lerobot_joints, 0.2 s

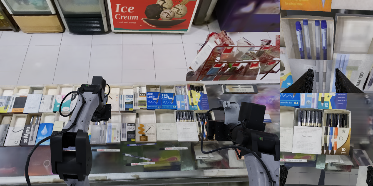R joints -13 67 69 -64 -7 -12, 272 -271 225, 47 2 -88, 0 -100 -2, 94. L joints -5 116 91 -67 0 -6, 372 200 76, -4 0 -100, 2 -100 0, 28. Camera 40 48 934, 48 -3 -88, -4 -100 1
{"right_j1.pos": -13.2, "right_j2.pos": 67.1, "right_j3.pos": 68.6, "right_j4.pos": -63.6, "right_j5.pos": -7.2, "right_j6.pos": -11.8, "right_grip.pos": 100, "left_j1.pos": -4.8, "left_j2.pos": 116.2, "left_j3.pos": 91.2, "left_j4.pos": -67.3, "left_j5.pos": 0.3, "left_j6.pos": -6.3, "left_grip.pos": 30}

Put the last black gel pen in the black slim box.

{"right_j1.pos": -13.2, "right_j2.pos": 67.1, "right_j3.pos": 68.6, "right_j4.pos": -63.6, "right_j5.pos": -7.2, "right_j6.pos": -11.8, "right_grip.pos": 100, "left_j1.pos": -7.5, "left_j2.pos": 108.6, "left_j3.pos": 83.8, "left_j4.pos": -65.7, "left_j5.pos": 1.2, "left_j6.pos": -21.0, "left_grip.pos": 30}
